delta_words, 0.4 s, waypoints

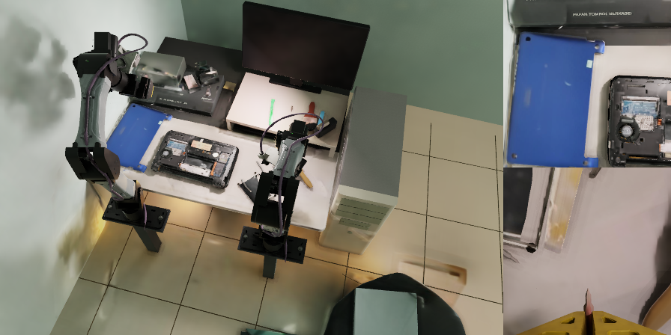R 114 1205 667, -1 100 8, 59 -6 80, 3. L -365 978 854, 11 88 46, 98 -1 -22, 94. Camera 1284, 0 86 51, 100 0 0

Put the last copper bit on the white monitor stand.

R up 43 away 16 tipnear 2 cw 15 tipleft 1 close 3 L right 0
